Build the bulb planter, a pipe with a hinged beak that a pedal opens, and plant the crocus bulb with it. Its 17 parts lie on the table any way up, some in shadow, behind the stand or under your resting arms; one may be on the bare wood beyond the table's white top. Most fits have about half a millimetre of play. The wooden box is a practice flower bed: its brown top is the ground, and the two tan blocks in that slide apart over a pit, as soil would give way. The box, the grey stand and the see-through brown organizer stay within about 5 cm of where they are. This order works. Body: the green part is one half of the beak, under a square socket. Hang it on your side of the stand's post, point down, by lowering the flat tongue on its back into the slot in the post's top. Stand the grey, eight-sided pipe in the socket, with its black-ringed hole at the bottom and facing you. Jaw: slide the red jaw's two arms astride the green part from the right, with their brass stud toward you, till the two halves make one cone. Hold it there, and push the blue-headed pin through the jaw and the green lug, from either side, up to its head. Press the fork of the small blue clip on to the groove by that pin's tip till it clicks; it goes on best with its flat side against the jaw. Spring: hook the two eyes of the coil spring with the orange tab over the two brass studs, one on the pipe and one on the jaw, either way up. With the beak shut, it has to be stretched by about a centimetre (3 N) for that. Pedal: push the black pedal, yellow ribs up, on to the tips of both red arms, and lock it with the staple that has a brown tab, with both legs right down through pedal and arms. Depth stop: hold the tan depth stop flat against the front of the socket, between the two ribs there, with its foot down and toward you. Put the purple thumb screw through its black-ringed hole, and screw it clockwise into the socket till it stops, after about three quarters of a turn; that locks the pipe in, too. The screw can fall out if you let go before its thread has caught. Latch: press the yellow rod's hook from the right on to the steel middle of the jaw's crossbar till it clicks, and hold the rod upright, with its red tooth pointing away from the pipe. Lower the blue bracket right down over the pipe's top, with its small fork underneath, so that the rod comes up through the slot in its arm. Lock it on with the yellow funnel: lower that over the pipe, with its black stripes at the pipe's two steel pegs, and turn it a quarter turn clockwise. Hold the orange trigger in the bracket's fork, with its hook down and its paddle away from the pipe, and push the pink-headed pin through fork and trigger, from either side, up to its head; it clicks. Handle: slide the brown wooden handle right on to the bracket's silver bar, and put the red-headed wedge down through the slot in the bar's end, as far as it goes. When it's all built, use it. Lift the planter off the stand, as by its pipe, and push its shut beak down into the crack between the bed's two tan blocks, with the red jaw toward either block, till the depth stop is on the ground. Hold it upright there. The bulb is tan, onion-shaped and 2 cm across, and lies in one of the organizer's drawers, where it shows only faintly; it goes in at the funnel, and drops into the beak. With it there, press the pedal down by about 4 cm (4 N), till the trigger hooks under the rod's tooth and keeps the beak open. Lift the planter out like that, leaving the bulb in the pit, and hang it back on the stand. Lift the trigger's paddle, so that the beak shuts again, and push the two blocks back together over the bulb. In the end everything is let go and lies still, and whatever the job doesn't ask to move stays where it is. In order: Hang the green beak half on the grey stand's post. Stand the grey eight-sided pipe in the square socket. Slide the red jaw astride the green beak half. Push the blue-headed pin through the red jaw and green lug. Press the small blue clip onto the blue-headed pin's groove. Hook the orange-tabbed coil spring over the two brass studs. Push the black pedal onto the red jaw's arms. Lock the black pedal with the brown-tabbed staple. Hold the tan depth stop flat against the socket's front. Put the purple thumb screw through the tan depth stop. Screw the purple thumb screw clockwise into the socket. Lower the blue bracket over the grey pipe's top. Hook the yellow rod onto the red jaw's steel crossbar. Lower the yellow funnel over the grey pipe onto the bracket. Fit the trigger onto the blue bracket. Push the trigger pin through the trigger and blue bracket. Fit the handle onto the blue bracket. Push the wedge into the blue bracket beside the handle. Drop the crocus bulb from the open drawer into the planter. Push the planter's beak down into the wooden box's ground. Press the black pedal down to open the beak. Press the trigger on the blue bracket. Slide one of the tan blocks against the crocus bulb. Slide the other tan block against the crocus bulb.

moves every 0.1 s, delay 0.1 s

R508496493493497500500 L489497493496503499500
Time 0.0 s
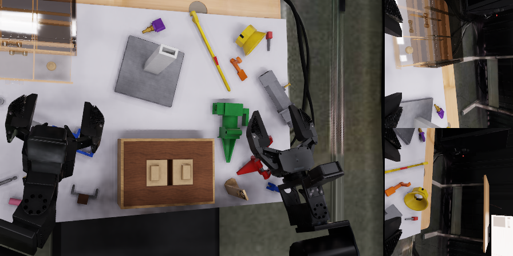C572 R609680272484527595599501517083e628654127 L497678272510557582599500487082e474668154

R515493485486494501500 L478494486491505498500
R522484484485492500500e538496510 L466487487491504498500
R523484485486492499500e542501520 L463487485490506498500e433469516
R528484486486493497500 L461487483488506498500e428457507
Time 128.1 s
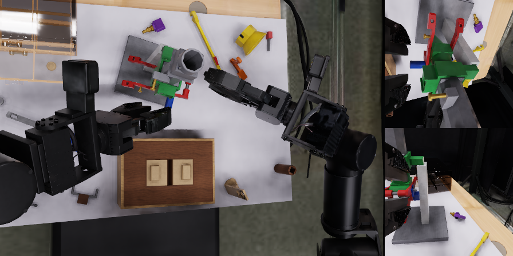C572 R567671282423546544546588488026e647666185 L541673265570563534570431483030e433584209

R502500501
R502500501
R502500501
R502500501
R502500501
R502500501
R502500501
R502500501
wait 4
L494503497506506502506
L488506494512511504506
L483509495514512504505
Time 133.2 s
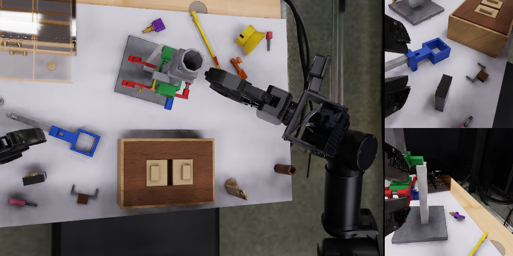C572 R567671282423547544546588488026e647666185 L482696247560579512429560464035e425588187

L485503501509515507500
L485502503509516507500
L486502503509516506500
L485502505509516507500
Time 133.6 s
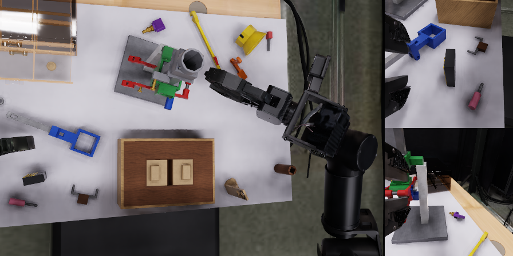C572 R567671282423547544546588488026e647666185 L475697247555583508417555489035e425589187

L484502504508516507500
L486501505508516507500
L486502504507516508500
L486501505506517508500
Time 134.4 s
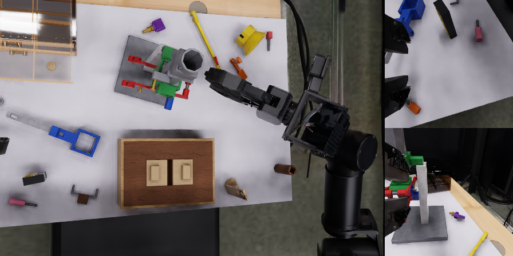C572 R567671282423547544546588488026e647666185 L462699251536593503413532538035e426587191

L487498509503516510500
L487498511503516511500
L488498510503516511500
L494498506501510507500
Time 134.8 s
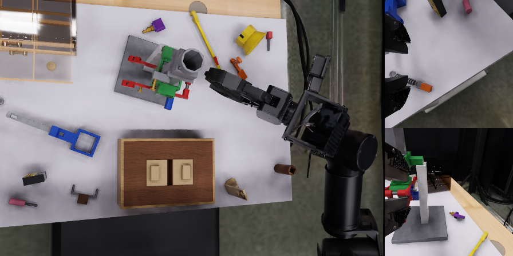C572 R567671282423547544546588488026e647666185 L456698255521598500420517558035e429581197

L495497505501508507500
L494497506501509508500
L494496506501510508500
L494494508501511510500
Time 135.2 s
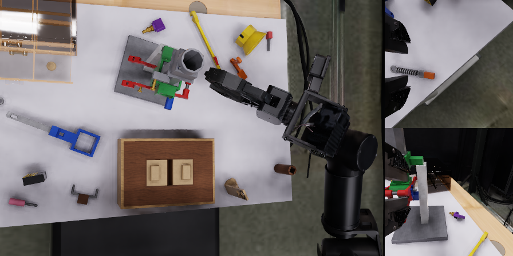C572 R567671282423547544546588488026e647666185 L453697257511599499427509567035e433576202

L494492510501512513500
L497494507501508509500
L500498502500503503500
hold
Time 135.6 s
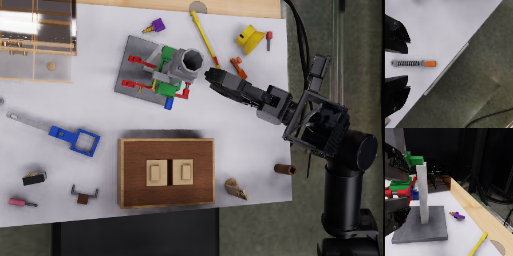C572 R567671282423547544546588488026e647666185 L452695259500600500434500575035e436572207

hold
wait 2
L494513495
L489523491
L488526487
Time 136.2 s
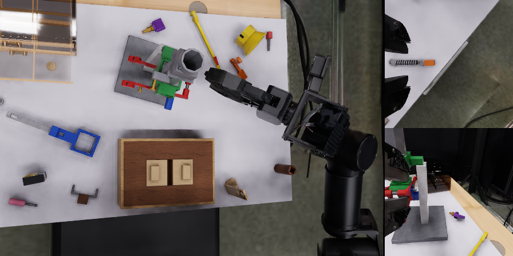C572 R567671282423547544546588488026e647666185 L450699258499600500434500575035e436573207

L492522491
L495519495
L497517495
L498513496
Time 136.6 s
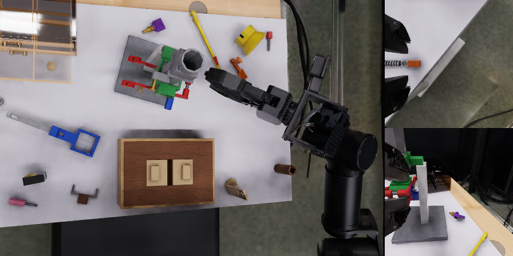C572 R567671282423547544546588488026e647666185 L447706256499600499434500575035e434577208

L499510498
L499508500
L500508500
L500508500
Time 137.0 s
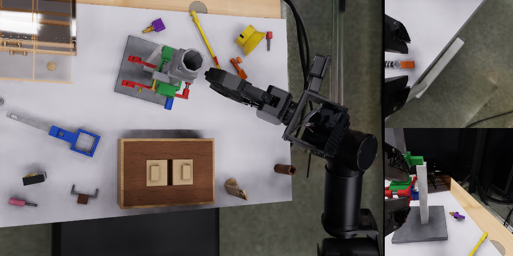C572 R567671282423547544546588488026e647666185 L447710255499600499434500575035e434579209

L500508501
L500507501
L500504501
hold
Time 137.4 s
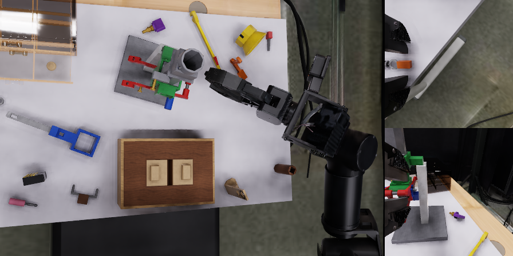C572 R567671282423547544546588488026e647666185 L447712255499600499434500575035e434581210

hold
hold
L500500501501500499465
L500500500500500499465
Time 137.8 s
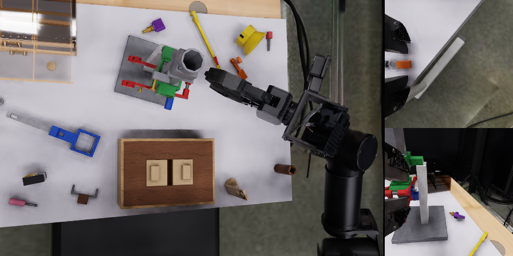C572 R567671282423547544546588488026e647666185 L447712255500600500434500575028e434581210

L500500499500500500473
L500500499500500500488
L501500499500500500488
L501500498500500500488
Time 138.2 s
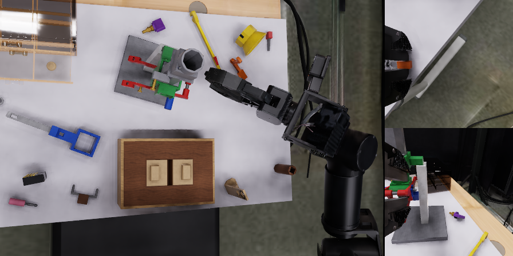C572 R567671282423547544546588488026e647666185 L447712255500600500434500575013e434581210

hold
hold
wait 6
L500486501
L500473502
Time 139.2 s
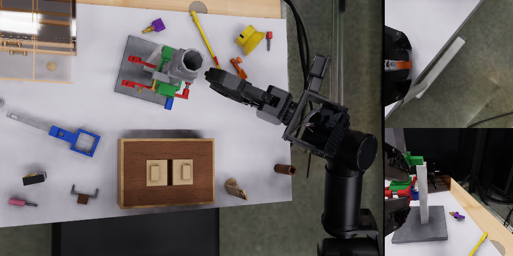C572 R567671282423547544546588488026e647666185 L447711254500600499434500575013e434580208

L501474498499495496490
L502483492497490492490
L503489486496486490490
L503490488496485489490
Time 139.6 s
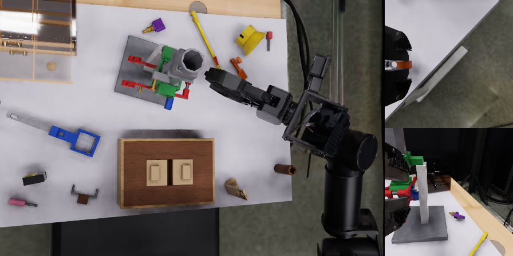C572 R567671282423547544546588488026e647666185 L448703251509600496426509567013e432577202

L505490489496485488490
L505490489495486488490
L508490490495486487490
L509490491496486487490
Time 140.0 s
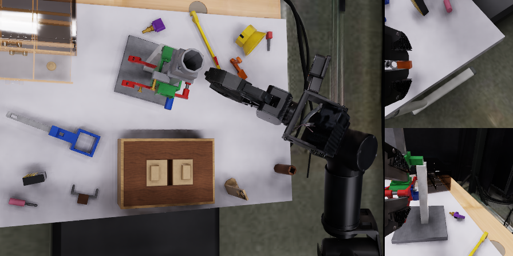C572 R567671282423547544546588488026e647666185 L452699246528596493418528549013e429579195

L511490492496486487490
L513490493495486487490
L515490494495486487490
L516490494496487487490
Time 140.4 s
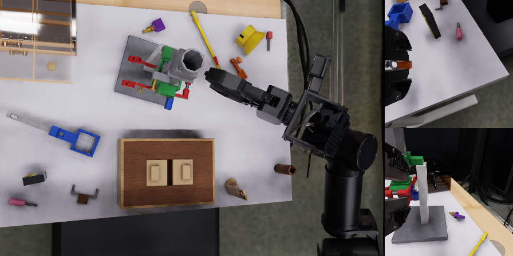C572 R567671282423547544546588488026e647666185 L458695243547588494417547530013e427581191

L517490495496487487490
L517490496496487486490
L518489496496487486490
L518490496496486487490
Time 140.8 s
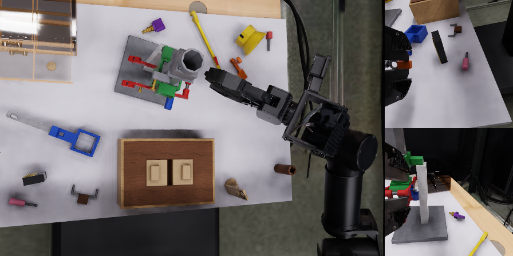C572 R567671282423547544546588488026e647666185 L466691240564577499424564512013e426582187

L519490498496486487490
L518490497495487486490
L519489498495488486490
L518490499495487487490
